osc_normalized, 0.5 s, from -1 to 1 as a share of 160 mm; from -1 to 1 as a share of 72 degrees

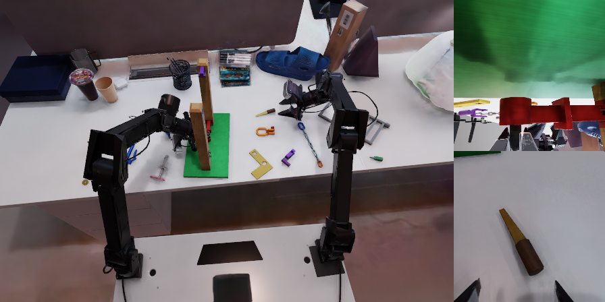R 536 -249 43, 21 78 -59, 97 -26 0, 50. L 419 53 60, 12 -71 -70, 98 18 0, 8. Camera -145 8 863, 52 -3 -85, -8 -100 -2

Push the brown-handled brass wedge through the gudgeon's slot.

[0.000, 0.000, 0.000, 0.000, 0.000, 0.000, -0.15, 0.125, -0.003, 0.005, -0.001, -0.002, 0.000, 1.00]
